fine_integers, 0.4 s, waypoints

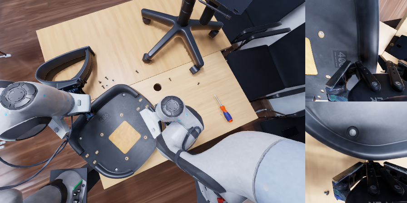R 336 -132 38, -1 -1 -100, 89 46 -1, 0. L 380 241 117, 2 0 -100, 70 71 1, 48. Camera 290 -54 742, 18 -4 -98, -6 -100 3
33572,-13157,3830,-16346,-26795,180,27,38039,24104,11672,11875,28881,40,4795

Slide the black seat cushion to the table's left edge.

33912,-12086,4480,-16317,-26871,-59,0,37232,24437,11315,12206,28949,67,967
